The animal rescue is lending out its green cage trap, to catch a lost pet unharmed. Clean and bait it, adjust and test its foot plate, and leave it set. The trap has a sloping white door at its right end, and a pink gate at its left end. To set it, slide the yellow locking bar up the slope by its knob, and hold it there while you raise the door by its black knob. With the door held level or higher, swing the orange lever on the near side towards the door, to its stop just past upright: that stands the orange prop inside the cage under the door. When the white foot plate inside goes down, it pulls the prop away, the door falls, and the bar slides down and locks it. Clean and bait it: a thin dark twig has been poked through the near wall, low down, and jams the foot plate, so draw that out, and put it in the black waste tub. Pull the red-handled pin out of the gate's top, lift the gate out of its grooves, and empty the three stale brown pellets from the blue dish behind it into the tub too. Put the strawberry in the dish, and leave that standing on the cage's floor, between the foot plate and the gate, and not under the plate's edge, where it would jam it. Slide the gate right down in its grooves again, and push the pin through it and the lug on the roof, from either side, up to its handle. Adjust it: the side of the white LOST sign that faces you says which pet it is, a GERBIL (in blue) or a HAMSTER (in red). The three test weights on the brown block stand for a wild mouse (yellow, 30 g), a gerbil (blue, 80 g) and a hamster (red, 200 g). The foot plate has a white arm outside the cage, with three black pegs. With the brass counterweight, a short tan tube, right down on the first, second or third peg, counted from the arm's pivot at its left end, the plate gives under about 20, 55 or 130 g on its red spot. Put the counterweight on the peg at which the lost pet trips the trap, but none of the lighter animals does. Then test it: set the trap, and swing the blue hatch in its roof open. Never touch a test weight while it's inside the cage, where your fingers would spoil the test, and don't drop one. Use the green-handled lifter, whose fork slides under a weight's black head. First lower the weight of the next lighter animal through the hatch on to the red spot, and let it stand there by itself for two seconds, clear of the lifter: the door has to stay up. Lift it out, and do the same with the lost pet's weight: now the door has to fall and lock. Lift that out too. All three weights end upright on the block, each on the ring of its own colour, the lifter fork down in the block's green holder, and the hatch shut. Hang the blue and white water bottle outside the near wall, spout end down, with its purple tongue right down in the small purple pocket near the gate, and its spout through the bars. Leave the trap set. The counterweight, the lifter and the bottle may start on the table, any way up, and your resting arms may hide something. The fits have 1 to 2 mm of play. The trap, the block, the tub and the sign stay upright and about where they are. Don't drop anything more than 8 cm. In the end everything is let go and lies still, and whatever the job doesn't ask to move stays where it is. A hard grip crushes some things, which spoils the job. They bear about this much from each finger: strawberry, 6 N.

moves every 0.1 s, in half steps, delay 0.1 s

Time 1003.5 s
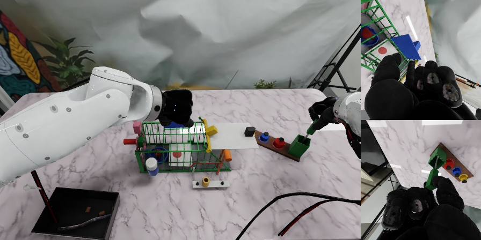C547 R613611352484598509450500413016e601568236 L497600346483591539591500541025e411562262

hold
R500480498 L498514470
R500456498 L498530442500496502500
R502434502 L499556403496494503500
R507420507 L500568383496492503500
R507420507 L501584375493486507507
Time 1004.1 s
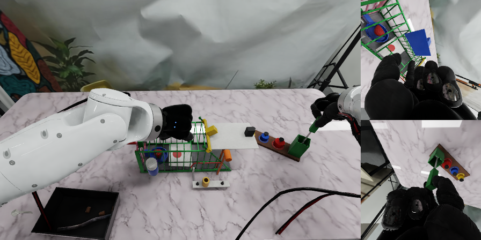C547 R612604351484598506450497413016e603566237 L496606334480590539589501545025e408566255

R507420507 L503594374491480511507
R505428507 L508598384488474518508
R505436507 L510600394485470522506
R486456516504488497490 L515576417486478518506
